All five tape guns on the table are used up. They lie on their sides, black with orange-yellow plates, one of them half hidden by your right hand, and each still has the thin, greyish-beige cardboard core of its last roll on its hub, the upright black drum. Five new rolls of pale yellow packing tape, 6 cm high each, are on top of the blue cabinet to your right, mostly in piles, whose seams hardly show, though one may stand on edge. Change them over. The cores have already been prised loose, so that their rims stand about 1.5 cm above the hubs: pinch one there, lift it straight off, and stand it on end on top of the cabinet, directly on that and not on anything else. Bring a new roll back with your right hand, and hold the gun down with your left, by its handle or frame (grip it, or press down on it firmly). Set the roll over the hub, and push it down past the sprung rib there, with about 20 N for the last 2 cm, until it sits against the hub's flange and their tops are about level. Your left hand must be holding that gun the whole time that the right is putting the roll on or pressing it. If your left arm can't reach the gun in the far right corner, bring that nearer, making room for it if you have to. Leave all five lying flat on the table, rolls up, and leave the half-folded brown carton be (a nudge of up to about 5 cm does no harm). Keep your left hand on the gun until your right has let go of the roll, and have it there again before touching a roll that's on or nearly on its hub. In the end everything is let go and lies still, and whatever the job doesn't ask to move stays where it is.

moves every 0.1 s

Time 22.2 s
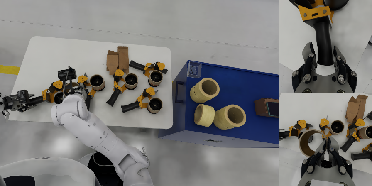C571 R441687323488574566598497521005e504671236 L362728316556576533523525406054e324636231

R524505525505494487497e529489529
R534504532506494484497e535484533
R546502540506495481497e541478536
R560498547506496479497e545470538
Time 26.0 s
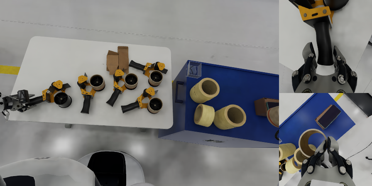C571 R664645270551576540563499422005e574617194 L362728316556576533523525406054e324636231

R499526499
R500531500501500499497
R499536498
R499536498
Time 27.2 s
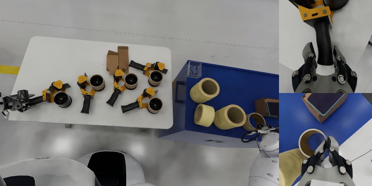C571 R664684270552575541563499422005e572624193 L362728316556576533523525406054e324636231

R500526498
R500514500500500500521
R499505501500500500521
R500499502501500500516
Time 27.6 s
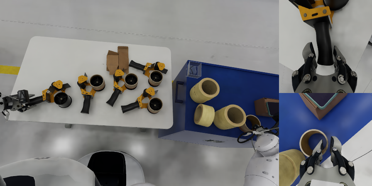C571 R664689270552575541562499422023e572626194 L362728316556576533523525406054e324636231

R500499501
hold
hold
hold
R499481500500500497512
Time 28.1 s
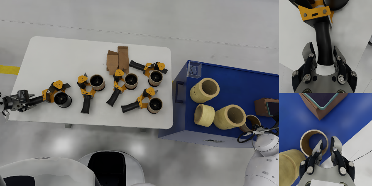C571 R664688270552575541562499422026e571625193 L362728316556576533523525406054e324636231

R498461500499500495512
R491452500498498488508
R485453499497497482500
R475465497496496481500
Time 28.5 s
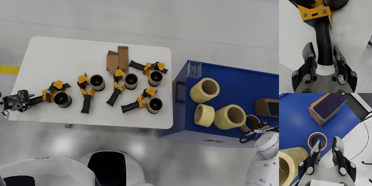C571 R660670269565565539562483423036e569624184 L362728316556576533523525406054e324636231

R470472497496496481500
R466482497495495482500
R464487497495495482500
R476495498497496490500
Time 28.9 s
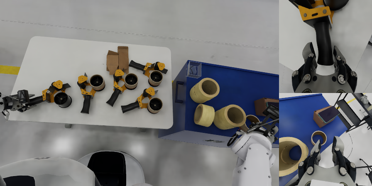C571 R648661269577550539560463429036e564623174 L362728316556576533523525406054e324636231

R475500498497496491500
R470496496496497485500
R472500498496497490500
R472502500496496490500
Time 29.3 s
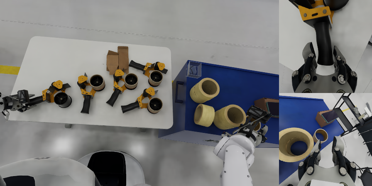C571 R639659268583538540555450433036e561621170 L362728316556576533523525406054e324636231

R469498498495496486500
R471503500495495490500
R472502501495496491500
R468499502494496487500e502498502
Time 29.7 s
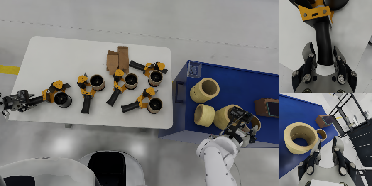C571 R628657269587526542548436440036e562617169 L362728316556576533523525406054e324635231

R469502506494496490500e500504502
R470502507494497492500
R467498509493496489500
R468500510493495490500e508499512
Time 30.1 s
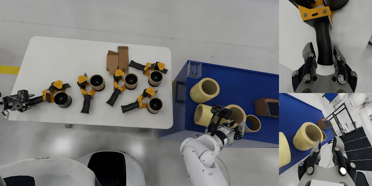C571 R615656272588516544539424449036e565615173 L362728316556576533523525406054e324635231

R469503512492496492500e507507514
R468501513492497491500
R468499516492496492500
R469501517491497493500e508513523
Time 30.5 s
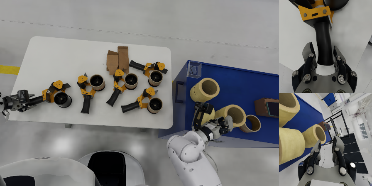C571 R604655277588511545531413461036e569618181 L362728316556576533523525406054e324635231

R468500520490497492500e507518526
R469500521491497493500
R469503522490497492500
R469508520490498492500e472565503
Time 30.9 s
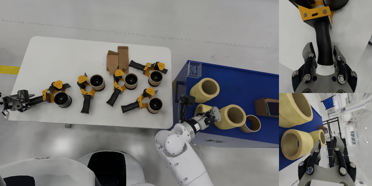C571 R592655286588507548520405477036e567631187 L362728316556576533523525406054e324635231

R474511517492499495500
R478518515492500496500
R481522513491500494500e474540510
R482525511491501495500e473536508
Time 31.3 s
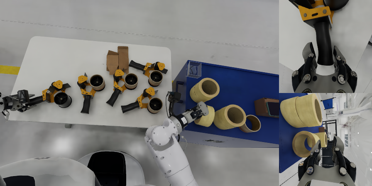C571 R583662292588506547512401491036e558648191 L362728316556576533523525406054e324635231

R488517507494501497500
R494515504496501498500
R498515502497501498500e480518496
R498516501497501499500e474520493
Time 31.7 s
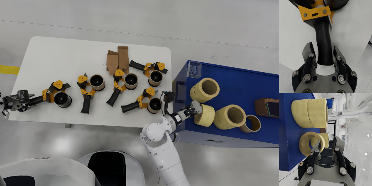C571 R580668295588506546509400497036e551656192 L362728316556576533523525406054e324635231

R499514499497502500500
R500510500
R499509500498500499500e481512495
R499508500498500498500e475515493
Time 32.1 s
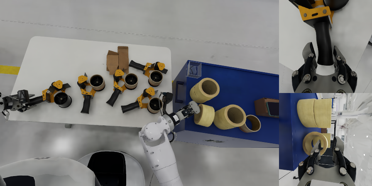C571 R579672295589506546507400500036e544660191 L362728316556576533523525406054e324635231

R501509498
R500509499498502500500
R500505501e480510498
R499503500e482509496
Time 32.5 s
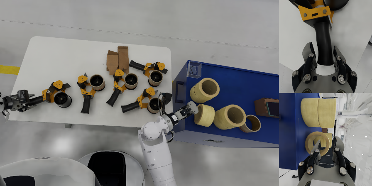C571 R579674295589507545507400502036e538664190 L362728316556576533523525406054e324635231

R501502498
hold
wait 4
R511499496
R522498492
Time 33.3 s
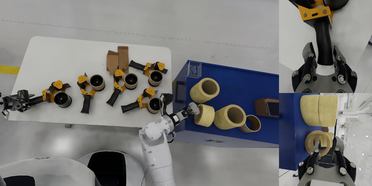C571 R582675294589507544507400502036e537664189 L362728316556576533523525406054e324635231

R525497492e499496488
R523498493e495498490
R520500493
R518501494
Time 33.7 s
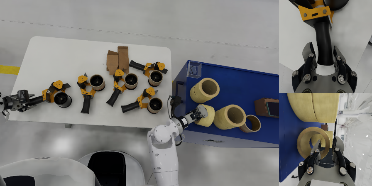C571 R591674291589507544507400502036e537663185 L362728316556576533523525406054e324635231

R510500497500500499465
R503500499500500499465
R500500501500500500477
R499501501500500500486
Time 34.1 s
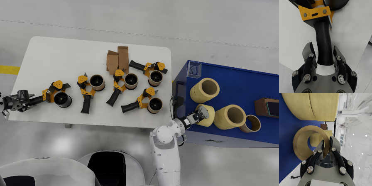C571 R593674291590506544506400501015e538662184 L362728316556576533523525406054e324635231

R499501500500500500486
R499502500500500501486
R499488500
R499475500
R500457500
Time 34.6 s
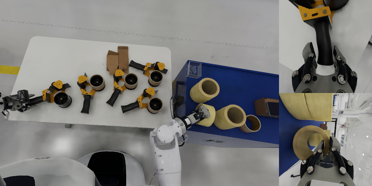C571 R592669290590509543508400503015e538661184 L362728316556576533523525406054e324635231

R501448501
R501444501e501501503
R501444500e499503506
R501449500
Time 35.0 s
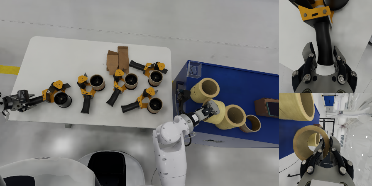C571 R592650291590509544508400503015e539661186 L362728316556576533523525406054e324635231

R501454500
R501471500
R501486500e496503502
R500496499e495503500
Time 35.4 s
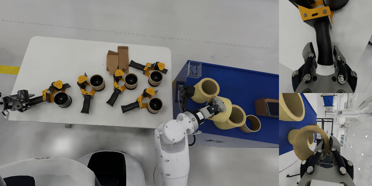C571 R592641291590508544508400502015e540662188 L362728316556576533523525406054e324635231

R501496499
R501496499
R501496499
R500496500
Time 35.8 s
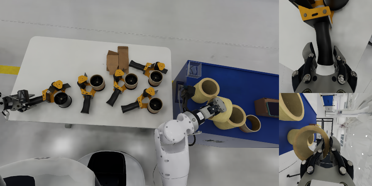C571 R592641291590507543507400502015e539662188 L362728316556576533523525406054e324635231

R500498500
hold
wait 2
R501500501500499499490e503497498
R505501503499498499490e511492496
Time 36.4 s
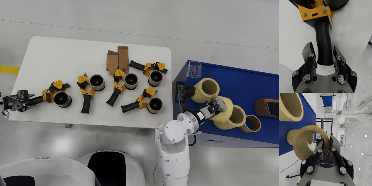C571 R592640291589507544506400502015e541661188 L362728316556576533523525406054e324635231

R511502507497496498490e521484495
R517501511496494497490e531475494
R520500515496493497490e538466496
R520497519496492497490e542458500
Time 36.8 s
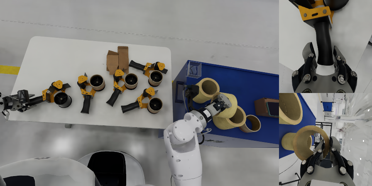C571 R599641296585507552504400506015e553650186 L362728316556576533523525406054e324635231

R518494525496490497490e543451505
R514490532496489498490e542446513
R507488538496489499490e539443522
R498487545497488500490e534442531
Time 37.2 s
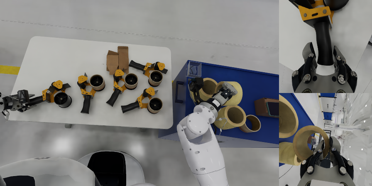C571 R603637310576510565503401511015e569630192 L362728316556576533523525406054e324635231

R486489552498486502490e527444539
R475492556499486504490e519449546
R465496556499487506490e512456551
R457501554499487507490e505464552
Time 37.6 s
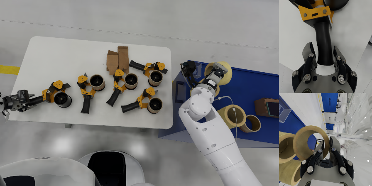C571 R592635333561516578509401513015e577611209 L362728316556576533523525406054e324635231

R452505549499488507490e499472549
R452509541499490508490e495481545
R456511533499492507490e493487538
R467508524499494505490e493491529
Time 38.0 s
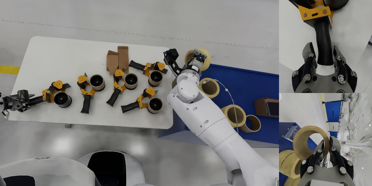C571 R574639349548523585518403516015e576603226 L362728316556576533523525406054e324635231

R480506514499496504490e496496517
R494502506e498499507
hold
hold
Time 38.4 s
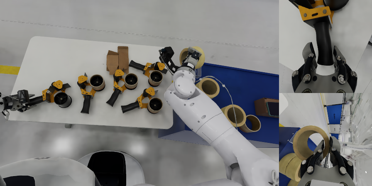C571 R571640352545524586520403517015e575602230 L362728316556576533523525406054e324635231

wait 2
R497501503e499499504
R485505508500498502490e496498512
R469510516499496506490e492497522
R451516523498493509490e487497533
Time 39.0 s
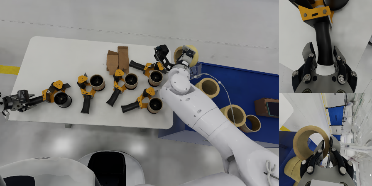C571 R563643357540528587525405518015e573601236 L362728316556576533523525406054e324635231

R434522527498491512490e481499541
R417531526496490515490e474504548
R401540521494490518490e467510552
R386546514493491521490e459517553
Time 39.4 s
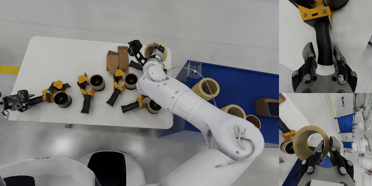C571 R528657368521540589545415527015e562604255 L362728316556576533523525406054e324635231

R375552503491492524490e451525550
R367556488488493527490e446532544
R366556473486494527490e442538536
R367553460483497527490e439541527
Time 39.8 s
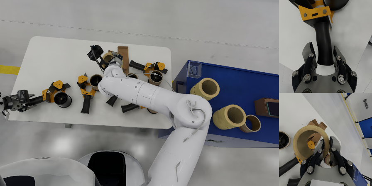C571 R475679363495557582571444543015e541616272 L362728316556576533523525406054e324635231

R374548448481499526490e438542518
R383540440481500525490e440540509
R397532437480502521490e445537501
R413524439481502518490e450532496
